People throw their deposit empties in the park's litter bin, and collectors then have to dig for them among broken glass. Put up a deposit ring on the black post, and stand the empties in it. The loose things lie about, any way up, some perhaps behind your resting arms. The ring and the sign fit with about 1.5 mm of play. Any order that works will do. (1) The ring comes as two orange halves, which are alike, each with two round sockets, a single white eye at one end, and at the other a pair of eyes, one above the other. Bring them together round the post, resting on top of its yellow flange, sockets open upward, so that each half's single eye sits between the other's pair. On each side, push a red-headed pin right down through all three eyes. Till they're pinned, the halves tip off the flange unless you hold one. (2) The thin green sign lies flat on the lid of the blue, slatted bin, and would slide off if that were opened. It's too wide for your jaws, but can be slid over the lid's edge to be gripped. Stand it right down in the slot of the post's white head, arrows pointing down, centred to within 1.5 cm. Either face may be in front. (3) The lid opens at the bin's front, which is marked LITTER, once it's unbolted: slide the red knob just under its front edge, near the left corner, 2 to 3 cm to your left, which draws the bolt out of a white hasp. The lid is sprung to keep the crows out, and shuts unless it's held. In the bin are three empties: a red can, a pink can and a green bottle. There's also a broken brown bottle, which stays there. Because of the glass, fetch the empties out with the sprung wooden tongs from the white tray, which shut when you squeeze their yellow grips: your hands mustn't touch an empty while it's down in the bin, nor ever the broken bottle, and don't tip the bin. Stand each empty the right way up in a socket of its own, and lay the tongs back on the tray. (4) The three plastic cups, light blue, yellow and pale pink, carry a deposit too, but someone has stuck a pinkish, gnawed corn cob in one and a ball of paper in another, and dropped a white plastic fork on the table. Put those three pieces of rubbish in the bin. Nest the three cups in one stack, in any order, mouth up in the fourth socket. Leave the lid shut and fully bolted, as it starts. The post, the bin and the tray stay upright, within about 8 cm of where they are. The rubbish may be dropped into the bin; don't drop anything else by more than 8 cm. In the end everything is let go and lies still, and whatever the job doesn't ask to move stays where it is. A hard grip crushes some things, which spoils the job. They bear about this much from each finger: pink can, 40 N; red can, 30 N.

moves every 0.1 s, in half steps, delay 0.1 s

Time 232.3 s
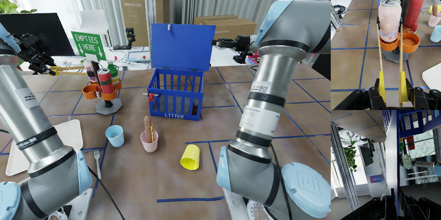C543 R556585457400498510491480402013 L357615443567574502502501400045

L503528499
L503526499
L503524499
L503522499
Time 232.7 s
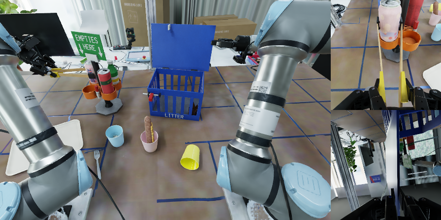C543 R556585457400498510491480402013 L357618443567574502502501400045

L503522499
L503520499
L502518501
L502518501
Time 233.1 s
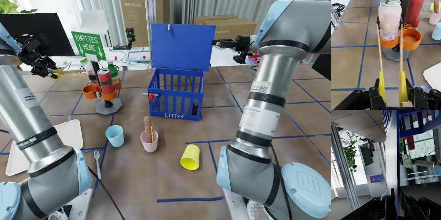C543 R556585457400498510491480402013 L357620443567574502502501400045

L502516501
L502514501
L503514499
L503514499
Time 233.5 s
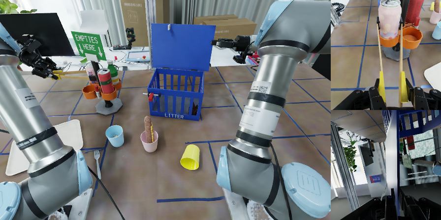C543 R556585457400498510491480402013 L357621443567574502502501400045

L503514499
L503514499
L503514499
L502512501
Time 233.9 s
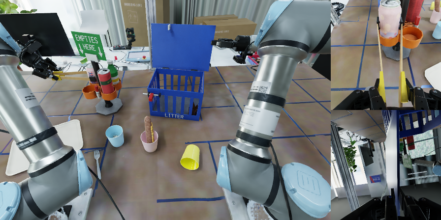C543 R556585457400498510491480402013 L357622443567574502502501400045

L502512501
L502512501
L502512501
L503512499
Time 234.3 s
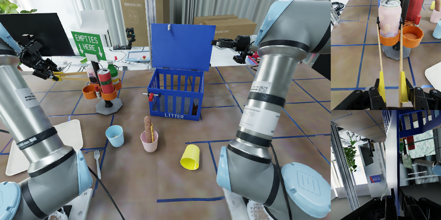C543 R556585457400498510491480402013 L357623443567574502502501400045

L503510499
L503508499
L503506499
L502506501
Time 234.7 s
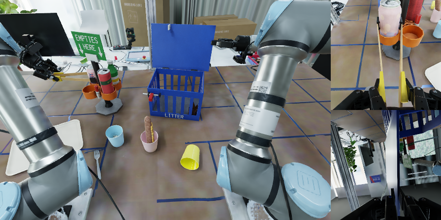C543 R556585457400498510491480402013 L357624443567574502502501400045

L502504501
hold
hold
hold
hold
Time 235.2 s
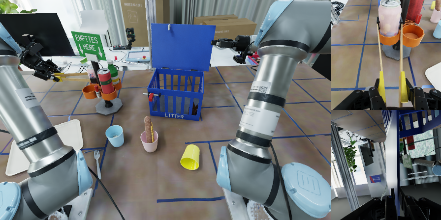C543 R556585457400498510491480402013 L358624443568574502502501400045

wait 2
L498498499498498499514
L498498499498498499507
L498500499498498499507
L498500499500500500507
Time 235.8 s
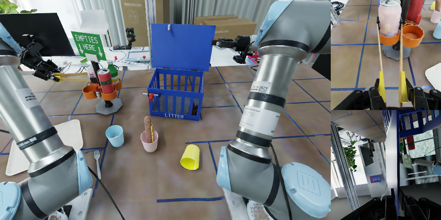C543 R556585457400498510491480402013 L358624443568573502502500400045

L498500499500500500507
L498500499500500500495
hold
hold
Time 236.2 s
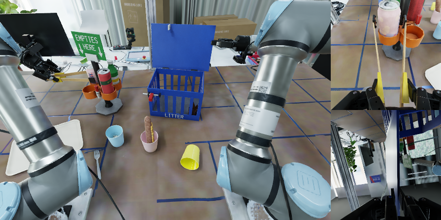C543 R556585457400498510491480402013 L358624443568573502503500400052

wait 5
L487492499
L472482501
L450466499
L429452499
L427450500
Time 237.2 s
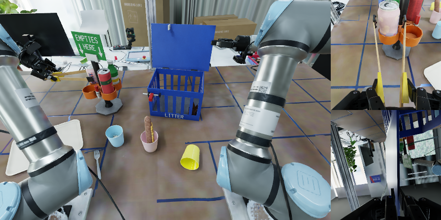C543 R556585457400498510491480402013 L355622443568573502502500400052

L428450498
L448464499
L466476499
L480486498
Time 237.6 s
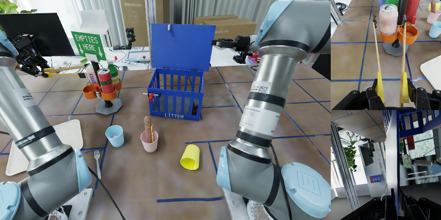C543 R556585457400498510491480402013 L346617443568573502502500400052

L491494500
L496498500
hold
L494502494
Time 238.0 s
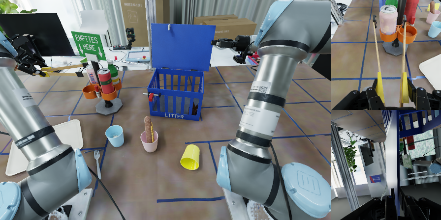C543 R556585457400498510491480402013 L345616442568573502502500400052

L483510481500496500500
L464522457500494500500
L444538428500488500500
L428550395501484503500
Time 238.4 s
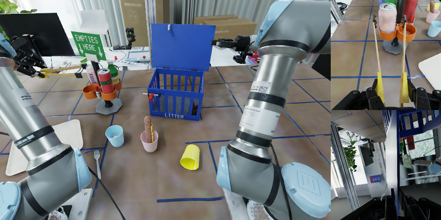C543 R556585457400498510491480402013 L343617440568573502504500400052

L418564365501480503500
L415578333501476503500
L419590308502474501500
L434598287502470501500
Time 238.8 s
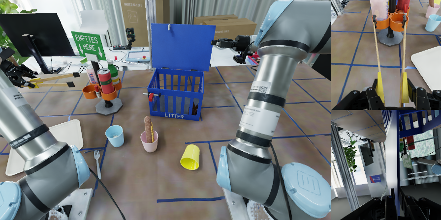C543 R556585457400498510491480402013 L334623428567573507510500401052

L453604272500470500500
L479608264500468500500
L505608265500468500500
L530604274499468502500
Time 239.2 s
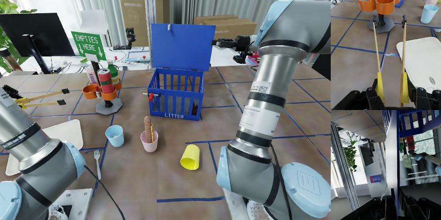C543 R556585457400498510491480402013 L326637399566573516524500403052

L552600288501470503500
L568592309501472503500
L577582334502474501500
L579570363500478500500
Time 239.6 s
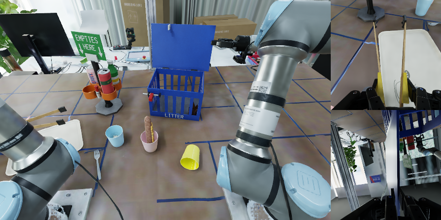C543 R556585457400498510491480402013 L330649373563574524536500407052

L571556393500482500500
L555540426500486500500
L538524453500492500500
L524514474
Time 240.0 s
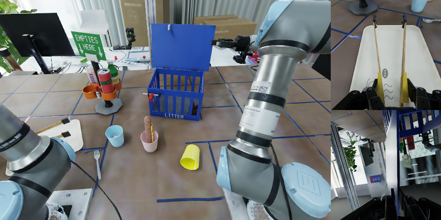C543 R556585457400498510491480402013 L338657358561574530544500410052

L514506487
L507502495
L504500497
hold
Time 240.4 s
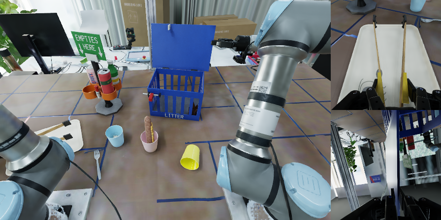C543 R556585457400498510491480402013 L340658356561573530545500411052

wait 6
L500506500
L500510500
L500514500499500502500
L500518500
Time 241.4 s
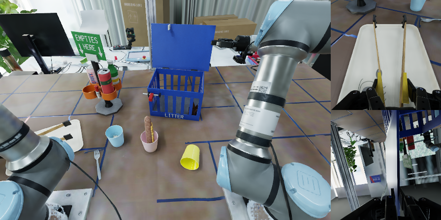C543 R556585457400498510491480402013 L340658356560574530545500411052

L500518500
L500518500
L502516501
L502514501
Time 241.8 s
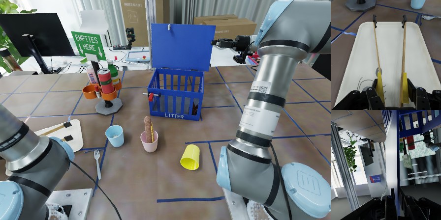C543 R556585457400498510491480402013 L340660356560574530545501411052

L502514501
L502512501499500502500
L500510500
L501510498
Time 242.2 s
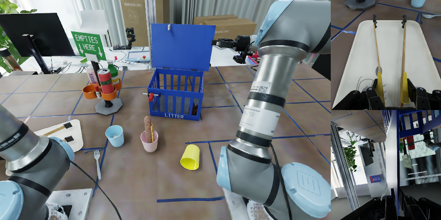C543 R556585457400498510491480402013 L340661356559574530545501411052

L501510498
L503510499
L502510501
L502510501
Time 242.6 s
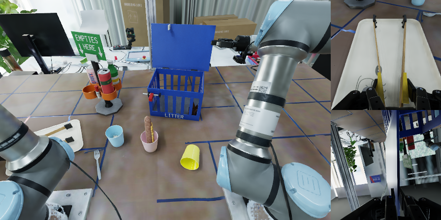C543 R556585457400498510491480402013 L340662356559575530545501411052

L502510501
L502510501
L502510501
L502510501
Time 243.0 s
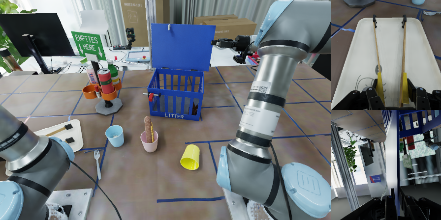C543 R556585457400498510491480402013 L340663356559575530545501411052

L502508501
L503506499
L503504499
hold
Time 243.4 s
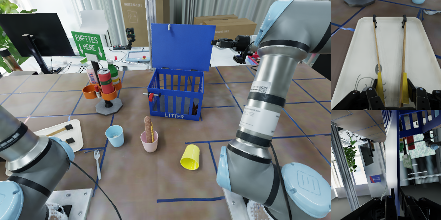C543 R556585457400498510491480402013 L340664356559575530545501411052

hold
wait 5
L497500501499500502517
L498500499499500502517
L497500501499500502517
